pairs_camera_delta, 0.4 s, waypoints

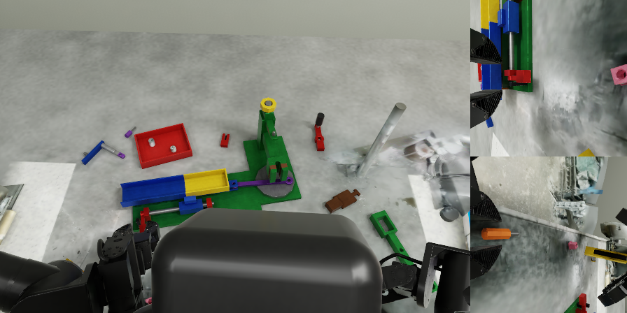R 98 310 767, -86 35 38, -7 -81 59, 29. L -204 156 796, -13 -13 98, -98 15 -10, 34. Camera 833, 0 -59 -81

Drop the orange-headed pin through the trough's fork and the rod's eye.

R: position x=-27 y=+7 z=+6 rotation rx=+0.1 ry=-0.4 rz=+0.2 grip=+1 | L: position x=+0 y=+0 z=+0 rotation rx=+0.0 ry=+0.0 rz=+0.0 grip=+1
